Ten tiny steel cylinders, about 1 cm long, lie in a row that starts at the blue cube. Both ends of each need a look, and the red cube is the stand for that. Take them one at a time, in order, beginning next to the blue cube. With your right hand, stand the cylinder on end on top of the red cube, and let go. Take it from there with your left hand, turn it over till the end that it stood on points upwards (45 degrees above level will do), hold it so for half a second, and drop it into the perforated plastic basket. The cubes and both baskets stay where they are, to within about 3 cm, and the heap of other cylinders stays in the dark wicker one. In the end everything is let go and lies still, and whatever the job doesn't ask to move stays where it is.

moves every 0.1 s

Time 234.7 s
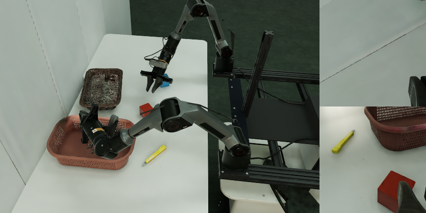C544 R489718499463540416409501541021 L425698442446509584458583464004

L497496498460504562500
L497496498460504562500
L497496498473502543500
L497496499486500523500
L498495499495499509500
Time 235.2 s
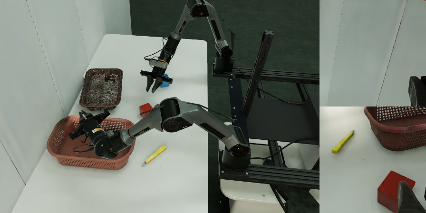C544 R489718499463540416409501541021 L425698442447510584420526446004

L498496499498499504500
L498496499
L498495499
L498495499
L498495499
L498495499
L498496499
L498496499
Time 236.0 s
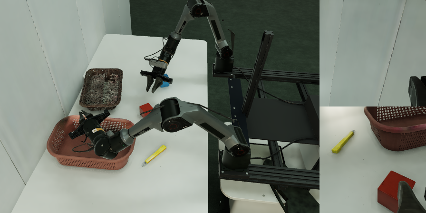C544 R489719499463540416409501541021 L425697442447510584419524446004

L498496499
L498496499
L498496499
L498497499
L498497499
L498497499
L498497499
L498498499
L498498499
L498498499
L498498499
L498498499
L498498499
L498498499
L498499499
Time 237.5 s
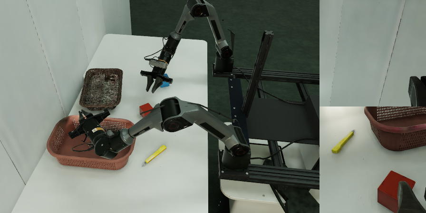C544 R489719499463540416409501541021 L425697442446509584419523446004

hold
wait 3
L499500499500499500540
L499499500500499500540
L500499500500500500540
L500500500500500499523
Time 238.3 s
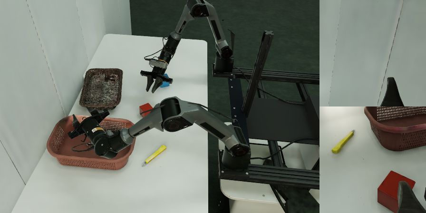C544 R489719499463540416409501541021 L424696442445509583420523445054

L501501501500500499510
hold
hold
hold
L501502501
L501502501513499480500
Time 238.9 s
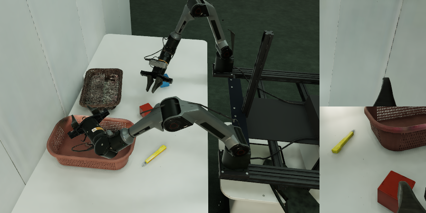C544 R489719499463540416409501541021 L424696442445509583420525445059

L501502500527497460500
L501501500537496445500
L501501501540496440500
L501502500541496438500
L500502500541496438500
